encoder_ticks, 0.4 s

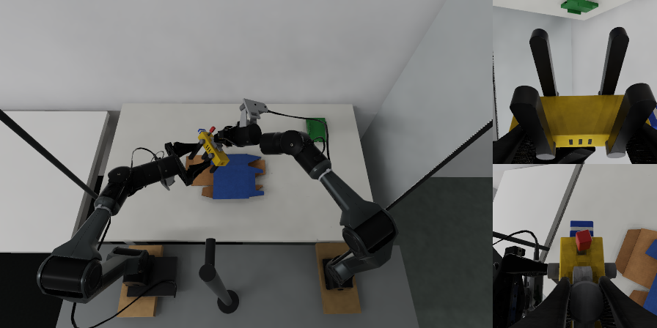R joints 31 91 -83 46 45 -5, 310 56 304, 25 78 -57, 40 -62 -67, 24. L joints -7 64 -37 90 -51 108, 271 117 271, 53 -81 -24, 84 54 0, 68. Camera -160 -27 1014, 48 1 -88, 3 -100 0
2404,3079,1109,2567,2564,1990,24,1964,2777,1628,3070,1465,3278,68

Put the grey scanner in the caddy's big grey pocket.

2406,3061,1124,2557,2567,1997,19,1967,2777,1628,3070,1462,3277,40
